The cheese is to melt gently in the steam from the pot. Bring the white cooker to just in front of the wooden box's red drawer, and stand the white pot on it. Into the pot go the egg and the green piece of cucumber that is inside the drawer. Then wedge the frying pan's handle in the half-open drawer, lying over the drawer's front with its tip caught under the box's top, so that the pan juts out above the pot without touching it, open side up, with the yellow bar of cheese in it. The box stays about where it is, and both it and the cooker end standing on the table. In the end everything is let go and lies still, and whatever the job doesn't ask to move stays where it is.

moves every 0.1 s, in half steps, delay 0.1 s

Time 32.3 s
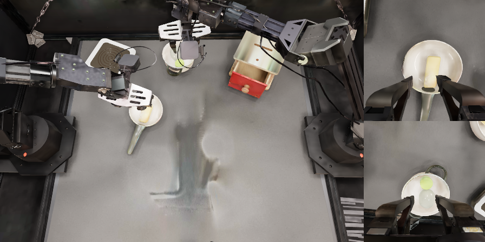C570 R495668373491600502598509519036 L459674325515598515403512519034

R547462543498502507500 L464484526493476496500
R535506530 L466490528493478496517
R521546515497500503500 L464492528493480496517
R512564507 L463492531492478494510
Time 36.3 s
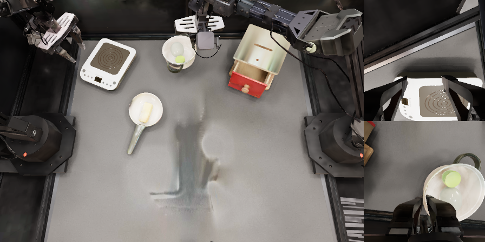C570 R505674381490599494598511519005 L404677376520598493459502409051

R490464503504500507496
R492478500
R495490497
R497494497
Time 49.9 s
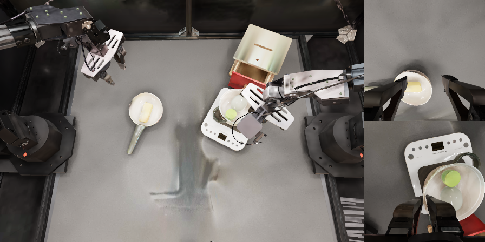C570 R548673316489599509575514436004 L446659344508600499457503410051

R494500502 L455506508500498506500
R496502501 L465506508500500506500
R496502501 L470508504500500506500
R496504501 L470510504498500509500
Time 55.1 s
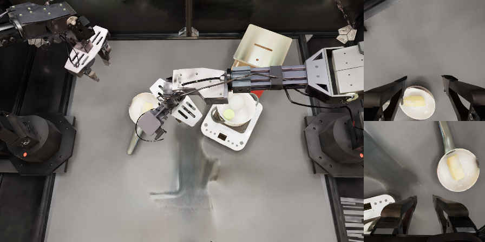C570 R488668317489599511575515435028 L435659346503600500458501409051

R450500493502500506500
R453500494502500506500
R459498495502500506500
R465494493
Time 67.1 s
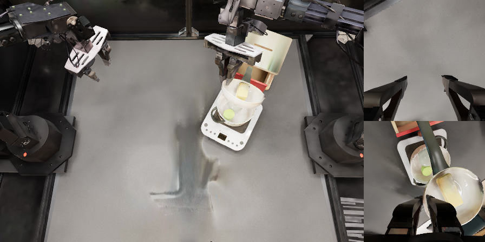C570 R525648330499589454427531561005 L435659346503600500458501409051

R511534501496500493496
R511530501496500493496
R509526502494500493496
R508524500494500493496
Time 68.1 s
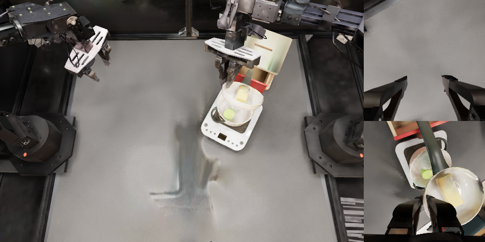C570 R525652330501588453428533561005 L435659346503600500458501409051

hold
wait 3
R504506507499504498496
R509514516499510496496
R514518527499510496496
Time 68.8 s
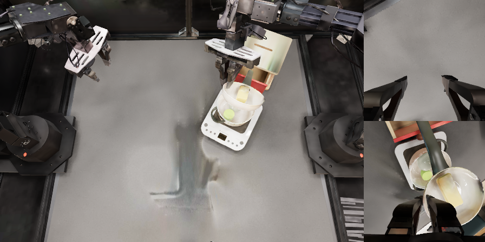C570 R526653330501588452429534562005 L435659346503600500458501409051

R512518530499506498496
R510514520
R506516513503500497496
R503516510507500496496
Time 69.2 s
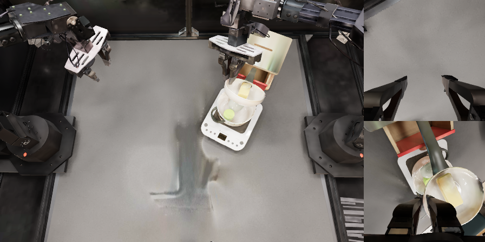C570 R528655335501588452432536564005 L435659346503600500458501409051

R503516510507500496496
R501516502513500494496
R496516495517500493496
R493516489521500492496
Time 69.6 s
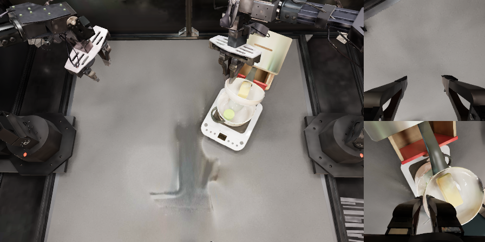C570 R529658337504590457433534566005 L435659346503600500458501409051

R492510488521500492496
R495502491514498496496
R496496495506498500496
R495494497
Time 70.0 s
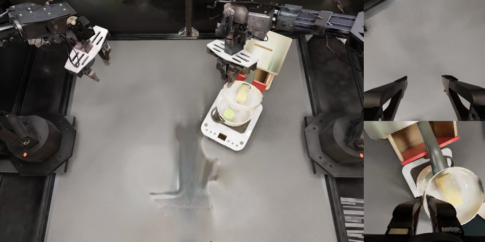C570 R529661336508593465435532569005 L435659346503600500458501409051

R497494497
R496494495
R496494495
R497494497
R497494497
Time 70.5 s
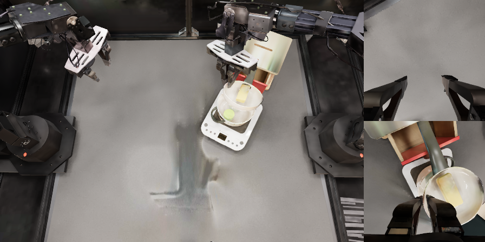C570 R529661335508594466435531569005 L435659346503600500458501409051

R499494498
R498496501
hold
hold
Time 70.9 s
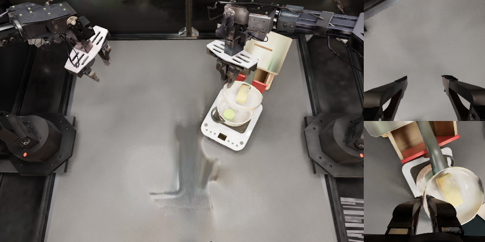C570 R528661335508594466434530569005 L435659346503600500458501409051

hold
R500498500500500500524
R501498502500502500524
R500500500500500500517
hold
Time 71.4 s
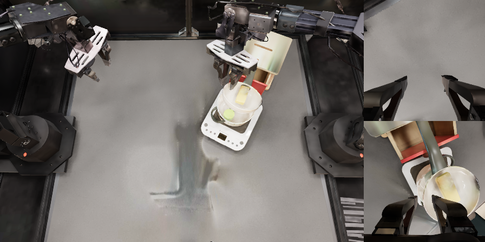C570 R528660335508594466435530569026 L435659346503600500458501409051

hold
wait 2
R500488506
R499474511
R495450520
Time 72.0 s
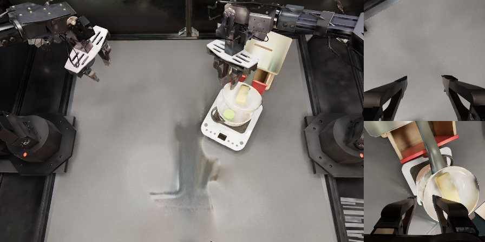C570 R528660335508594466434531569027 L435659346503600500458501409051

R493432529
R494424533
R497426534
R497446526
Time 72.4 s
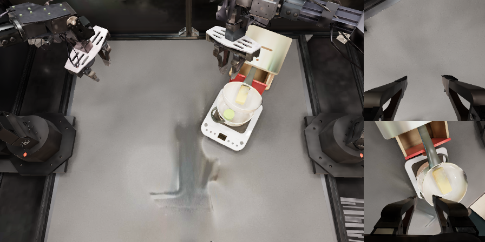C570 R527648338507594466433530568027 L435659346503600500458501409051

R496462522
R496486516
R499498511
R498506509
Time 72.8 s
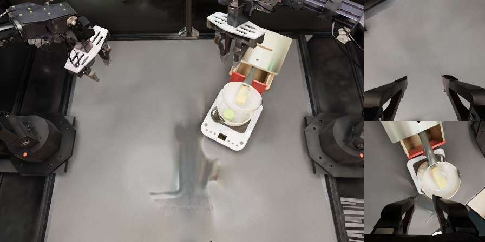C570 R527641340507594466433529569027 L435659346503600500458501409051

R498508509
R498508507
R498508507
R500506506
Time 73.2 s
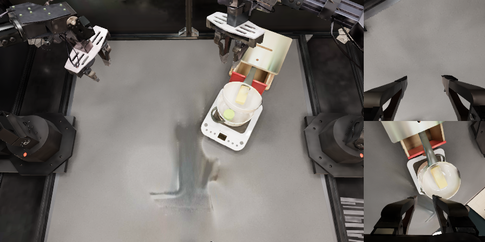C570 R527641341507594466434530569027 L435659346503600500458501409051

R500504506
hold
hold
hold
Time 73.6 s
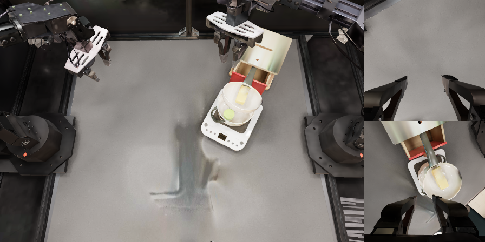C570 R527642341507594466434530569027 L435659346503600500458501409051

hold
hold
hold
hold
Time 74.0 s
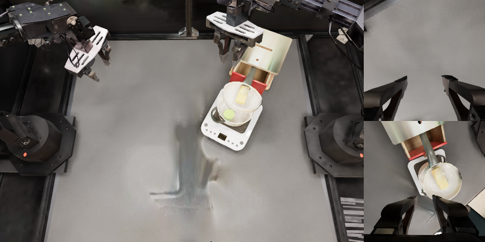C570 R527642342507594466434530569027 L435659346503600500458501409051

hold
hold
hold
hold
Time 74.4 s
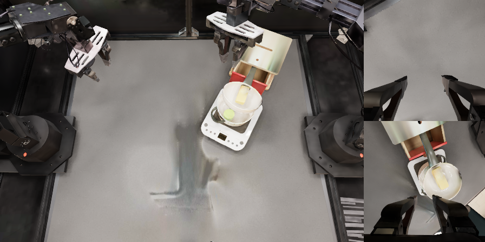C570 R527642342507594466434530569027 L435659346503600500458501409051

hold
hold
hold
hold
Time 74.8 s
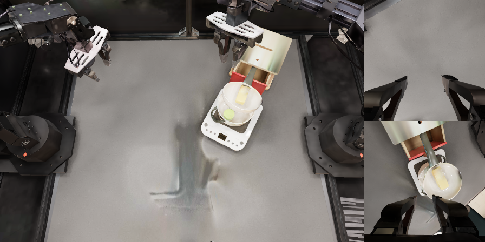C570 R527642342507594466434530569027 L435659346503600500458501409051

done
